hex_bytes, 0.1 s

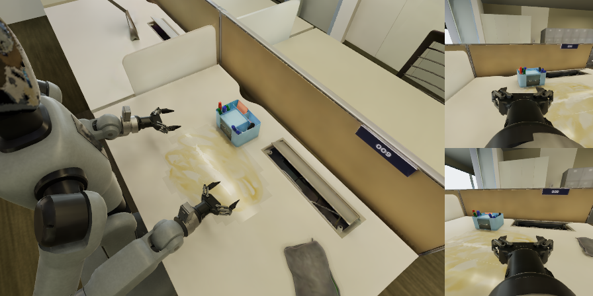R 29 869 427, 69 28 66, 69 1 -72, 102. L -207 849 786, 88 25 39, 40 2 -92, 102. Camera 976, 0 81 59, 100 0 0

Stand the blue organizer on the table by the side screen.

80080080080080080000082A7F38548177917F863F
